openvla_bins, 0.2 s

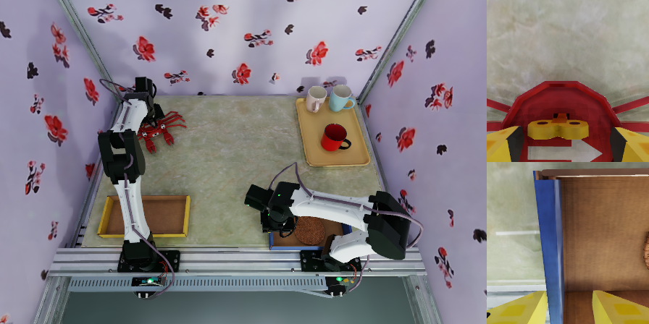R 104 221 892, 1 53 85, 100 -1 0, 31. L -392 -179 1115, -26 9 96, 87 -42 27, 62. Camera 949, 1 -51 -86

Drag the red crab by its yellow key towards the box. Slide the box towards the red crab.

128 130 132 128 129 129 88 128 128 128 128 128 128 171
